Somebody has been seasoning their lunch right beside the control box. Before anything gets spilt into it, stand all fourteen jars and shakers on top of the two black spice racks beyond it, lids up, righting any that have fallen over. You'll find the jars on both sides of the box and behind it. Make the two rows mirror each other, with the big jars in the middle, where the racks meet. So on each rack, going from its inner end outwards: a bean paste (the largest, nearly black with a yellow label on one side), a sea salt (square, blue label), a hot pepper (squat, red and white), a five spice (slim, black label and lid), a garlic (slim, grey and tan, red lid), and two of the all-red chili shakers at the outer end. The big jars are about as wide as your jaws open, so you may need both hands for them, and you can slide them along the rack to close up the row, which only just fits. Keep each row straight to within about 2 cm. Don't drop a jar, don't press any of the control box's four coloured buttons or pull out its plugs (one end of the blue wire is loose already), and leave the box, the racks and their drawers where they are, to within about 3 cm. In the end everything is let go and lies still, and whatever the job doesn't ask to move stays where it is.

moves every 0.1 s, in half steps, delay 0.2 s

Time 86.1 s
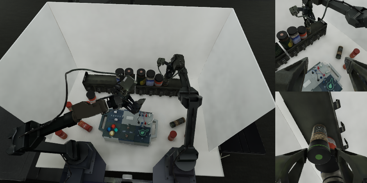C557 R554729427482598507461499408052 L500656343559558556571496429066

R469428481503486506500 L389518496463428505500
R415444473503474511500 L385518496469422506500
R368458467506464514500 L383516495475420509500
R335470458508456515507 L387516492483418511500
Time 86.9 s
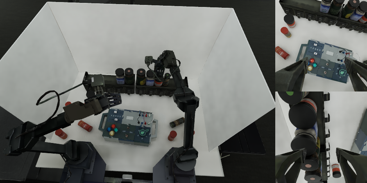C557 R525714417469595504489501401059 L462663342497580559598490519066

R339510449512472524500 L425510492508438523500
R341524445503484529500 L446508494508456520500
R344530445498494530500 L463508496507468517500
R346538444495504531500 L480506499503482511500
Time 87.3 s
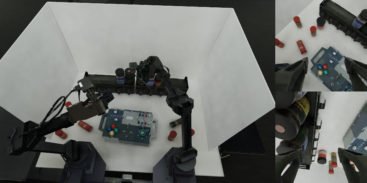C557 R497715409456590504510509401065 L447664340466577554582497557066

R346546444491508529500 L488506501501492507500
R347554439490512531500 L495504502501496507500
R347562439490512528500 L497504501502498505500
R349566438490516528500 L497504501
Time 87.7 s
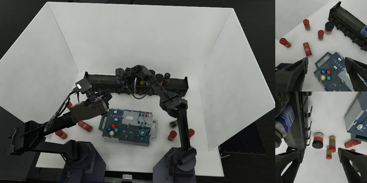C557 R469720399440580503508510401065 L444665340458574552577499564066

R352570438490520528500 L497504501
R355572437492524528500
R357572440493528526500
R377572451493526521500
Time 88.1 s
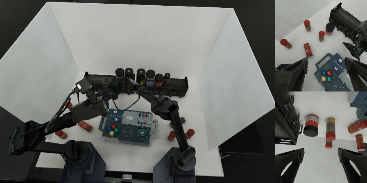C557 R442728389427568507497507400065 L444665340456573552576499565066

R398572462494524515500
R431560481495518509500
R454544498497512505500
R477528506496506503500
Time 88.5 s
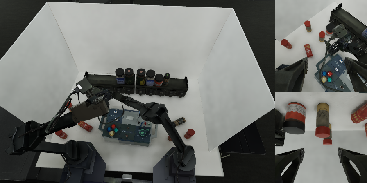C557 R421739379421559516482502402065 L443665340456573552576500565066

R492516507
R499510506
R500510504
R500510504
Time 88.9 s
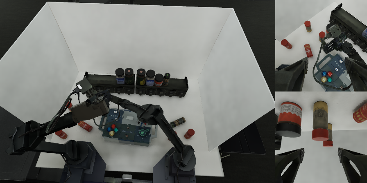C557 R417742379420558518479501402065 L443665340456573552576500565066

R500510504
R502510505
R500502504
hold
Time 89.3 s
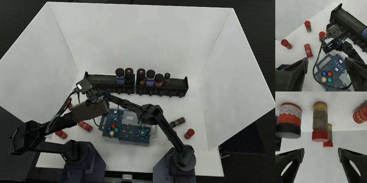C557 R417743379420558517479500402065 L443665340456573552576500565066

hold
hold
hold
hold
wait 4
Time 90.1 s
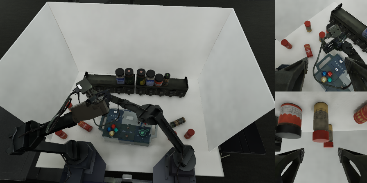C557 R417743380420558518479500402065 L443665340456573552576500565066

hold
R486516504
R472534506
R459552505
R452552504
R456544497
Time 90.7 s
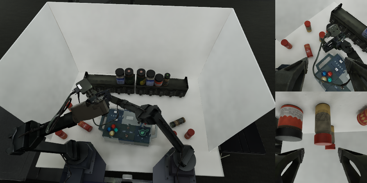C557 R414747382420558518477500403065 L443665340456573552576500565066

R460534490
R474518489
R484506487
R490500488
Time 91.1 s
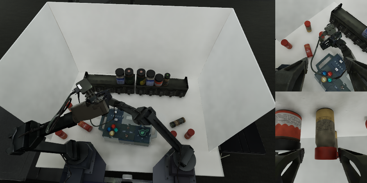C557 R409754384421558519477500403065 L443665340456573552576500565066

R490496488
R490498488502498501460
R493498487500498500460
R493500487500498500460
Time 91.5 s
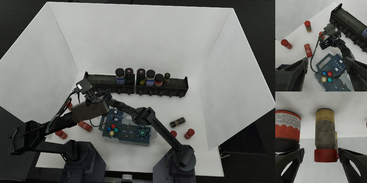C557 R408755383421558519477500403059 L443665340456573552576500565066

R497498494502500501460
R497500494500500500460
R498500495500500500460
R503480499 L512498504497508496500
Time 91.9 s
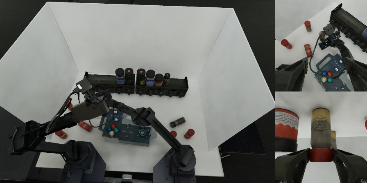C557 R407755382420557519478501403042 L443665340456573552576500565066

R504456502 L524496506497518492500
R522420509499494497490 L550488513499540484500
R540386519499486497490 L569480519500554479500
R573356545500480500490 L590472523503570477500
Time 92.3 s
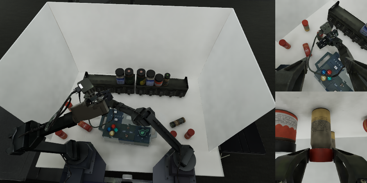C557 R408754381421559517479500402042 L446665341461574554580500559066

R607356568499478502490 L601466524508576477500
R630360584503478506490 L608460523516578479500
R633364582505480507490 L610456522522578480500
R631370569504484509490 L614452520530578486500
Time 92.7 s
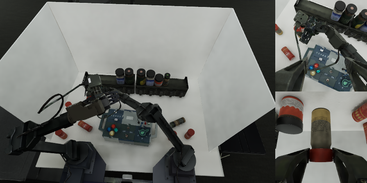C557 R419736385421561504494498400042 L461663345494576564597490521066

R628374561503486508490 L614450520535576489500
R630376557503492506490 L611450518541570495500
R634380559503496506490 L606454518545564497500
R639378562505502507490 L587464514541552499500
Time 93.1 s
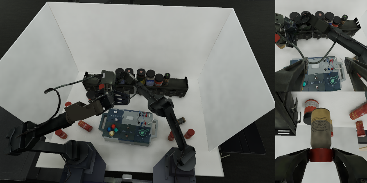C557 R442720397420560496504498400042 L482655348532564570594485471066

R642384561505506507490 L571468515538542500500
R647392564505512507490 L550476513530528500500
R652400564503516506490 L534482509522518501500
R652416567506520506490 L516488508513508500500
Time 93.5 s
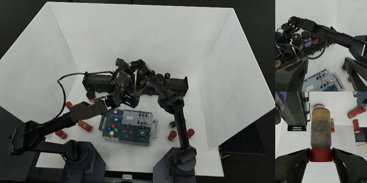C557 R465705407420559496503497400042 L497650349554548569580495440066

R654430568507522504490 L504492505507504499500
R658442570505526503490 L498496504
R659452571506530501490 L498494504
R662464570506534501490 L496492503
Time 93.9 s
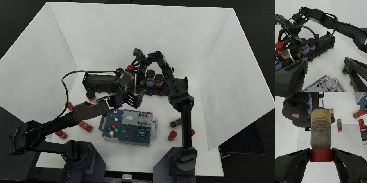C557 R491696418419559505492498400042 L501649350558544568576500435066

R663470568506536501490 L497492505
R665478565505538503490 L495492504
R663484564505538503490 L496494503
R666498558509536505490 L498494499
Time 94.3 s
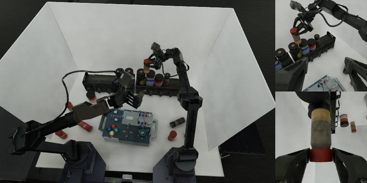C557 R517694430422559521473498404042 L501649350558543569576501435066

R668510555512532502490 L499496497
R658532536515516497490 L498496499
R647548517519502490490
R620562482509488491490
